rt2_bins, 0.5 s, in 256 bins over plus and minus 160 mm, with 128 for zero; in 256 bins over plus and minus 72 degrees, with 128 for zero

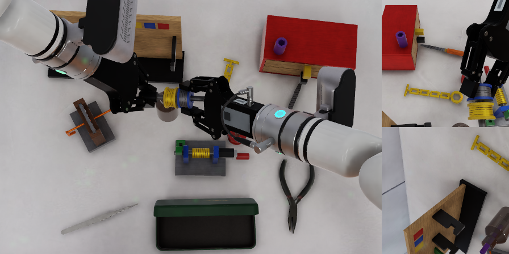R 410 43 144, 39 73 -57, -75 -11 -66, 32. L 415 109 131, -2 -50 -87, -100 4 0, 16. Camera 157 26 916, 26 2 -96, 7 -100 0

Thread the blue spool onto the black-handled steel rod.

0 128 128 128 128 128 128 72 128 128 128 128 128 128 255
